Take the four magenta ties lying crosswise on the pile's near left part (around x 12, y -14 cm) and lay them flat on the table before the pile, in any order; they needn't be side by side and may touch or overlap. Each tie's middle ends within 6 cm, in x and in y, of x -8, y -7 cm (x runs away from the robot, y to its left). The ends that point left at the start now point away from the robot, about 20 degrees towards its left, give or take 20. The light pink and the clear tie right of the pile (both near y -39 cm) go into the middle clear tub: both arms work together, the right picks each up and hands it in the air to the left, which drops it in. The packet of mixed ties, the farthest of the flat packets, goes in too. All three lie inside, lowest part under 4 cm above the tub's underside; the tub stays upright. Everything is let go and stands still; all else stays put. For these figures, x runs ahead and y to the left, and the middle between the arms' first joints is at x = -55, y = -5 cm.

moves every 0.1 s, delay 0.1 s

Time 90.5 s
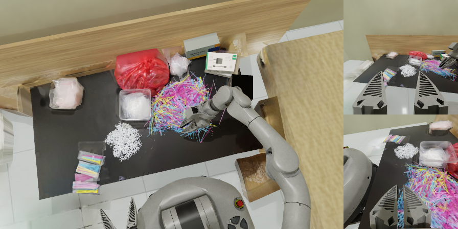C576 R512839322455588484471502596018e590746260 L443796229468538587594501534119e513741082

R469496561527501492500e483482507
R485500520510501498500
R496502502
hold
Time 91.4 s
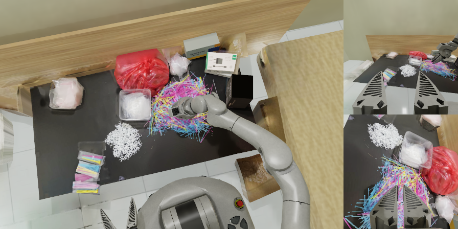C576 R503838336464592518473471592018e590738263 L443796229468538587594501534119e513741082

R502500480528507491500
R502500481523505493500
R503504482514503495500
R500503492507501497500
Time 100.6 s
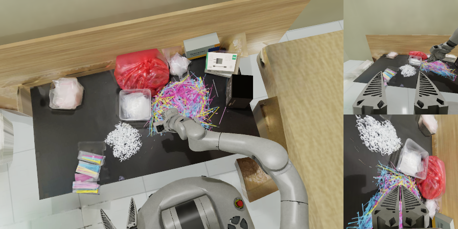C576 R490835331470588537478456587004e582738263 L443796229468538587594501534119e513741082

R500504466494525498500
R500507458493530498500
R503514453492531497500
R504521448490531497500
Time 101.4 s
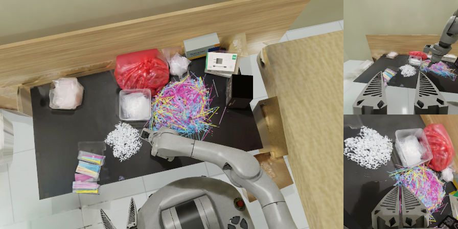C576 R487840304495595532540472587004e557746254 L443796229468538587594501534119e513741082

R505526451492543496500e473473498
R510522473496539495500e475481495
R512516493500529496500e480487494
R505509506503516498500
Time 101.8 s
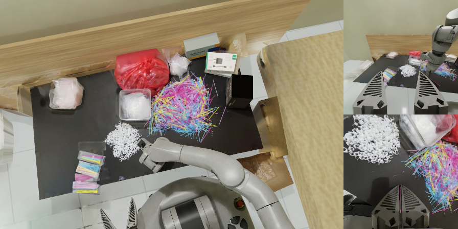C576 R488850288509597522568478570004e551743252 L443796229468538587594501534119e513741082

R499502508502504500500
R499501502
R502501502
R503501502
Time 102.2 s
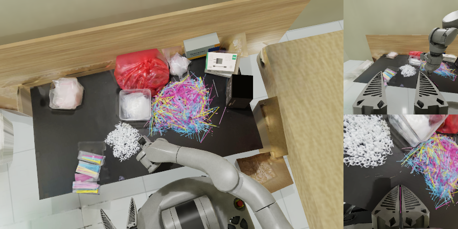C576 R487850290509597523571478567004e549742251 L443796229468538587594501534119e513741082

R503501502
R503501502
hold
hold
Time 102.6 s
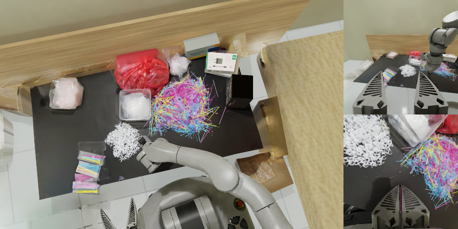C576 R488850290510597523571477567004e549742251 L443796229468538587594501534119e513741082

hold
hold
R500500499500500500514
R500500499500500500514
R500500500500500500509
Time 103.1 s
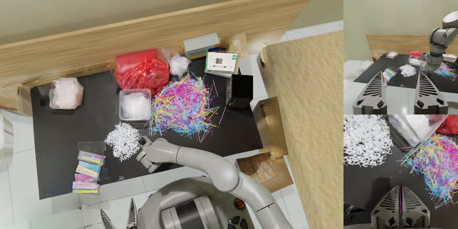C576 R488850290510597523570477567015e549742251 L443796229468538587594501534119e513741082

hold
hold
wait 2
R501486506501496501500
R502472511501493502500
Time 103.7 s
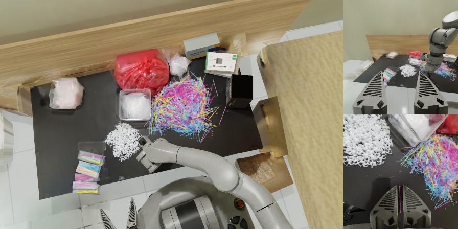C576 R488849290509597523569477569016e552739253 L443796229468538587594501534119e513741082

R506470527502483505500
R510476538503475507500e544466531
R515481540502472507500e548468527
R513481541502472508500
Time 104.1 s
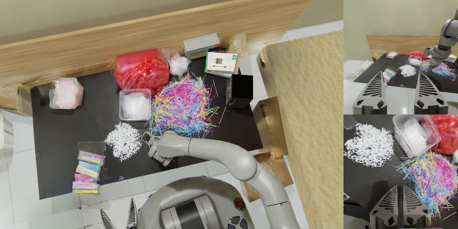C576 R490840303492596527546479587016e565730262 L443796229468538587594501534119e513741082

R515487540501472506500
R515490540501473506500
R511490542501472506500
R510491542501471505500
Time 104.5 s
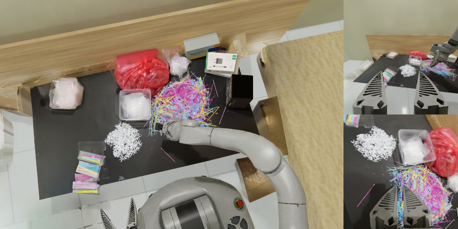C576 R496837320475594521508480598016e579723267 L443796229468538587594501534119e513741082

R508493540502474504500
R506495537501476504500e505514498
R504498528501481503500e498520497
R505504518500487502500
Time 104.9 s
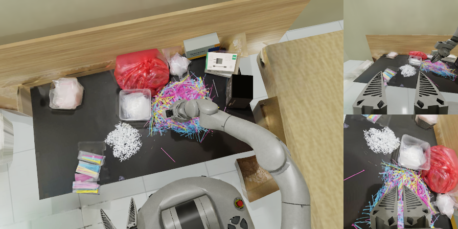C576 R500835335465593513476478594016e584723267 L443796229468538587594501534119e513741082

R501503506499493501500
R498502501
R497501498
R498501498
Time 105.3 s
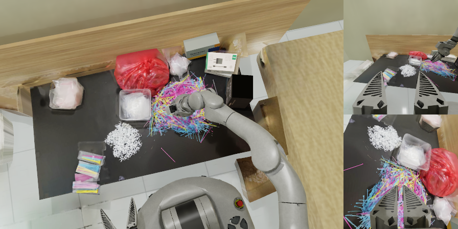C576 R501836337464593510470478593016e582727267 L443796229468538587594501534119e513741082

R498501498
R498501498
hold
hold
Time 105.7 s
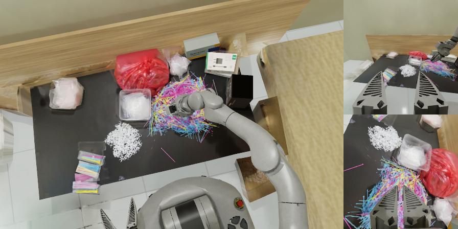C576 R500836337463593510470478593016e581728266 L443796229468538587594501534119e513741082

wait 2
R492502498
R484503495
R477507492
R474509493
R481512495
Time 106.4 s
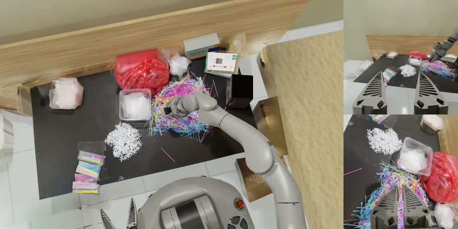C576 R492838335463592510470478593016e576730265 L443796229468538587594501534119e513741082

R489513497
R494512498
R495510499
R497508499
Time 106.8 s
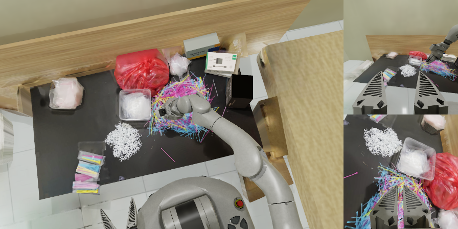C576 R489842335463593510470478593016e570735263 L443796229468538587594501534119e513741082

R497506499
R499503499
R499502500
hold
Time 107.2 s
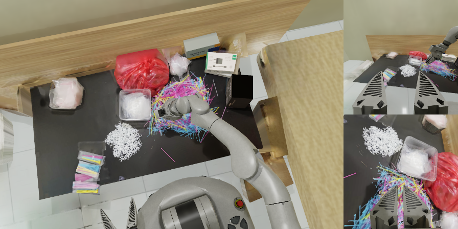C576 R488843335463593510470478593016e568738261 L443796229468538587594501534119e513741082

hold
hold
hold
R500500500500500500489e504497502
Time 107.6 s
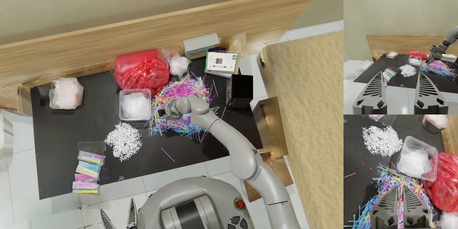C576 R488843335463593510470478593016e568738261 L443796229468538587594501534119e513741082

R500500500500500500489e504497502
R498496503
R500498502
hold
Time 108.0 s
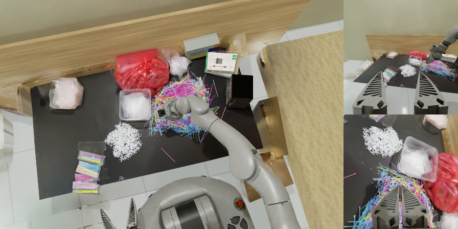C576 R488843335463593510470478593003e568737261 L443796229468538587594501534119e513741082

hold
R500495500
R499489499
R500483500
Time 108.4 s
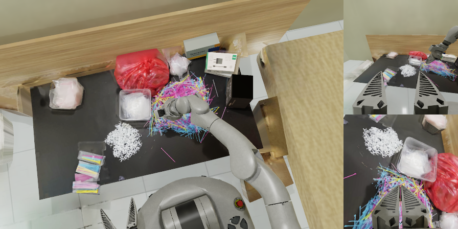C576 R487841334463592510470478593003e569735262 L443796229468538587594501534119e513741082

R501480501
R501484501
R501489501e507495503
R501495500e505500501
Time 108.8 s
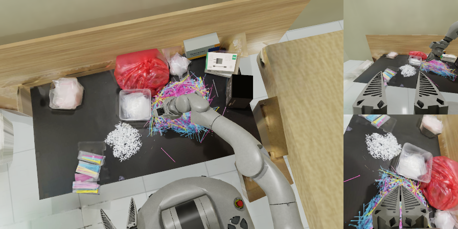C576 R487834335463592511470477593001e571730264 L443796229468538587594501534119e513741082

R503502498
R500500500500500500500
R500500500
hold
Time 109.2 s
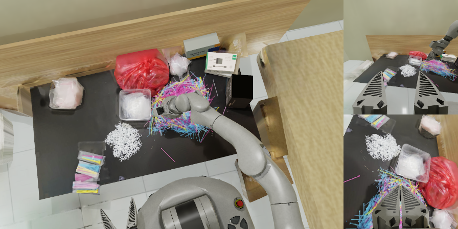C576 R487834335463592511470477593001e572730265 L443796229468538587594501534119e513741082

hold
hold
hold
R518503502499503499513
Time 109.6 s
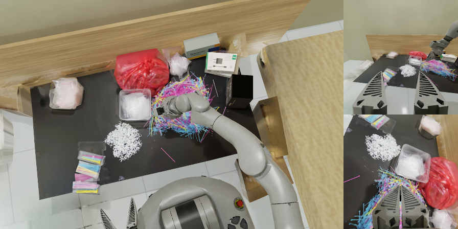C576 R487834335463592511470477593001e574729265 L443796229468538587594501534119e513741082

R536506503499507499513
R535505503499507499508
R526503502499505500500
R512501501
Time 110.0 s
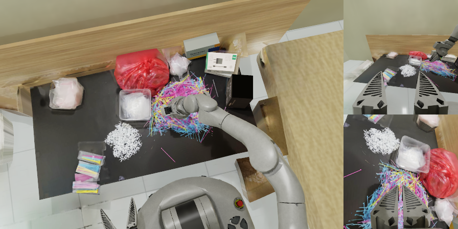C576 R498836336464593513477478595012e580727267 L443796229468538587594501534119e513741082

R506502500
hold
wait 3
R492504498502502498500
R483506497504504496500
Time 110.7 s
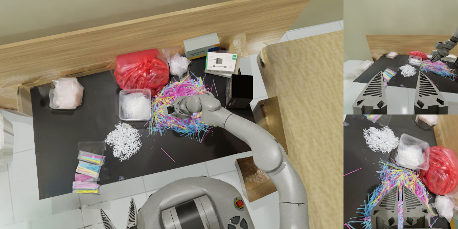C576 R499836337465593515479477595012e580727266 L443796229468538587594501534119e513741082

R472509493505504494500
R466510493506505494500
R474513495504503496500
R485515496
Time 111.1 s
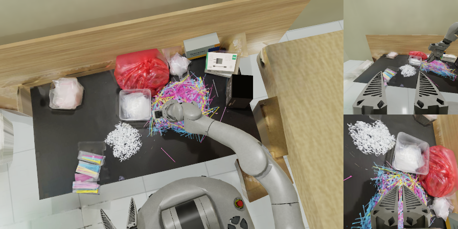C576 R488840335473593523483472594012e570729264 L443796229468538587594501534119e513741082

R494514500
R495512499
R496509499
R496507499
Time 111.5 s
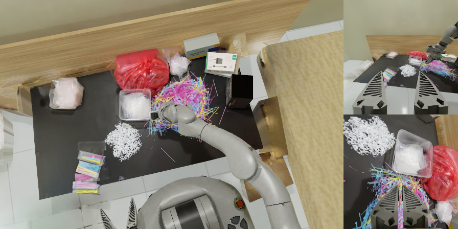C576 R487844336474594524483471594012e565733262 L443796229468538587594501534119e513741082

R498504499
R498503498
R499502498
R499501499
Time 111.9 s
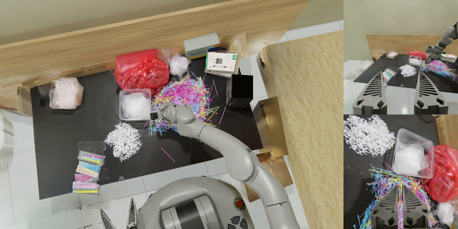C576 R486845336474594524483472594012e564735261 L443796229468538587594501534119e513741082

hold
hold
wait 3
R500500500500501500492
R500500500500501500492
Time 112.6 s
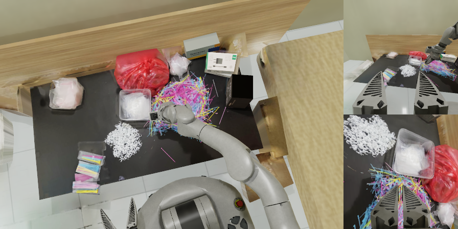C576 R486845336474594523483472594007e564735261 L443796229468538587594501534119e513741082

hold
hold
hold
hold
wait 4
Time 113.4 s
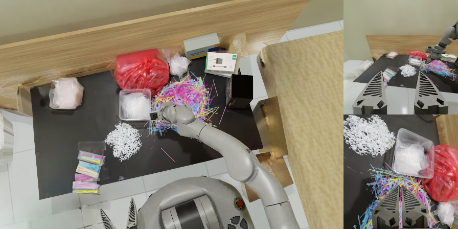C576 R486845336474594524484472595003e564734261 L443796229468538587594501534119e513741082

R500494499
R500488499
R500477499499502501500
R501471498497504501500
R504478486489512503500
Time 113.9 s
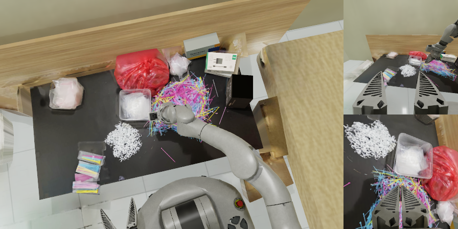C576 R486839334474594522487474596003e566731263 L443796229468538587594501534119e513741082

R506488474482519506500
R510495470479522507500
R512500469478522506500
R512505467478523506500
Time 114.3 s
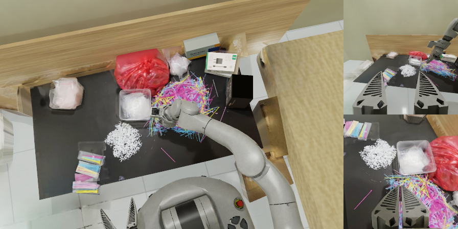C576 R487835321468595502516503599003e569730264 L443796229468538587594501534119e513741082

R511507465478523506500
R514513464478522506500
R513517462478522506500e523528495
R514522460477522506500e527534492
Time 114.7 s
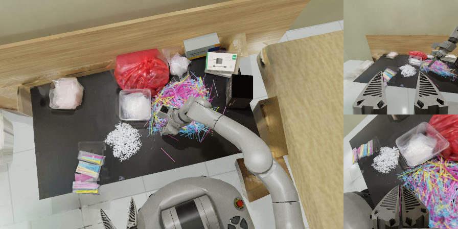C576 R488837307455588486543535583003e575736263 L443796229468538587594501534119e513741082

R518529454476522505500
R515530466483517503500
R512529476488511502500
R507521488494505501500
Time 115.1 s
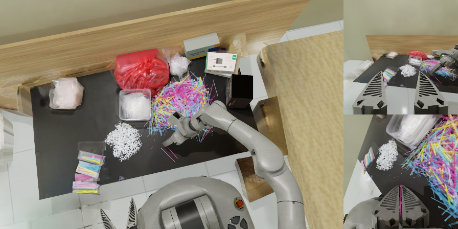C576 R493847292446581476558556559003e582746260 L443796229468538587594501534119e513741082

R502513498498502501500
R500506501
R501504501
R501502501
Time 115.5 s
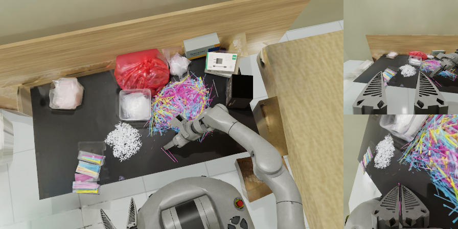C576 R493850291445579475558558557003e583749258 L443796229468538587594501534119e513741082

R502502501
R502502502
R501501502
R501501501
hold
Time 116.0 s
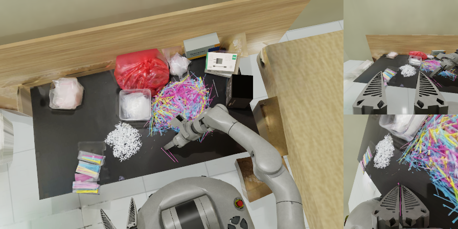C576 R493850292445580475558558557003e583749258 L443796229468538587594501534119e513741082

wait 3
R500500500500500500511
R500500500500500500511
R500500500500500500507
hold
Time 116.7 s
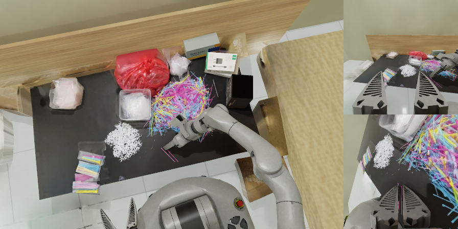C576 R493850292445580475558558557012e583749258 L443796229468538587594501534119e513741082

hold
hold
R505488504502499500500
R510477507503497500500
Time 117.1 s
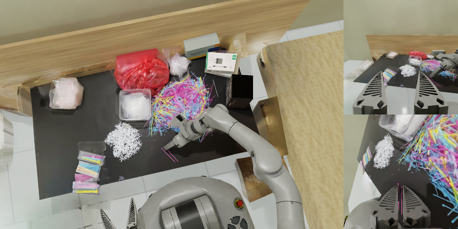C576 R494850291445580476558557558012e584748259 L443796229468538587594501534119e513741082

R507473518510487502500
R503477525517477504500
R495478528521473505500
R491480527521473505500
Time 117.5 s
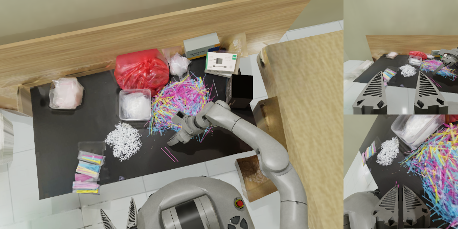C576 R498843300449583478537544582012e587742262 L443796229468538587594501534119e513741082

R491484526521473506500
R493487527521473506500
R495490527521473505500
R496491527521473505500
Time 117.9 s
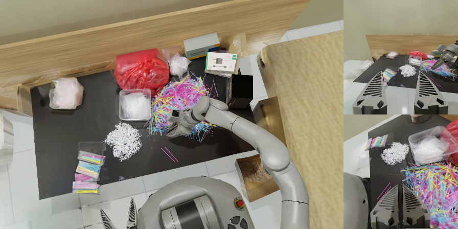C576 R497839310452586484499518598012e587738263 L443796229468538587594501534119e513741082

R497493527521473505500e498504498
R499495528521473504500e495508497
R501500522517476504500
R500500520516477504500
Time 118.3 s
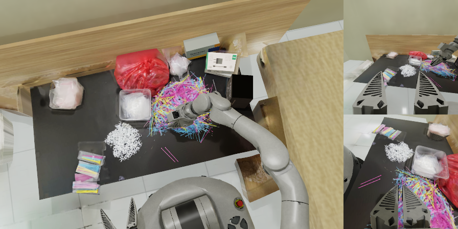C576 R497837322452587491462489592012e586739263 L443796229468538587594501534119e513741082

R500501515513482503500
R499501510509487502500
R499501506504494501500
hold
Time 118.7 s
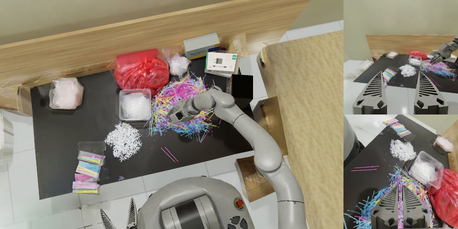C576 R497837327451587493445475580012e583741262 L443796229468538587594501534119e513741082

hold
hold
hold
R497504500498505500500
R493508500496509500500
